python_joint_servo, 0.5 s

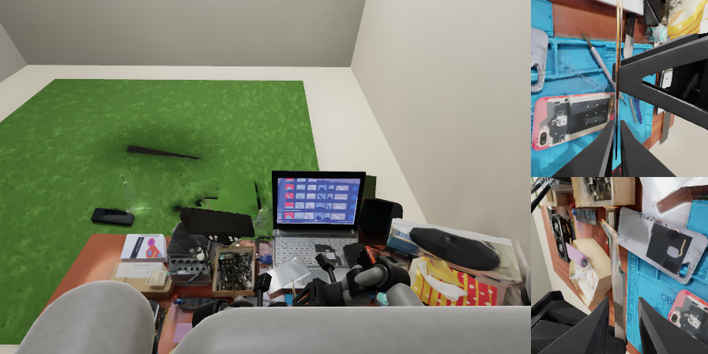R joints 25 19 -7 -105 39 71 -20, 306 -30 137, 4 76 -65, -2 -65 -76, 23. L joints 41 15 -7 -117 31 64 -18, 262 -15 137, 17 -76 -63, 1 -64 77, 5. Torso joints 433. Base. Camera 64 60 864, 70 0 -72, 0 -100 0
right.servo_j([0.430, 0.339, -0.116, -1.829, 0.672, 1.238, -0.346])
right.gripper.move(0.023)
left.servo_j([0.716, 0.261, -0.125, -2.044, 0.543, 1.110, -0.308])
left.gripper.move(0.005)
torso.move(0.433)
base.move(0.000, 0.000, 0.000)

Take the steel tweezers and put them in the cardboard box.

right.servo_j([0.431, 0.368, -0.093, -1.877, 0.700, 1.262, -0.346])
right.gripper.move(0.024)
left.servo_j([0.715, 0.275, -0.125, -2.055, 0.544, 1.113, -0.308])
left.gripper.move(0.000)
base.move(0.000, 0.000, -0.001)
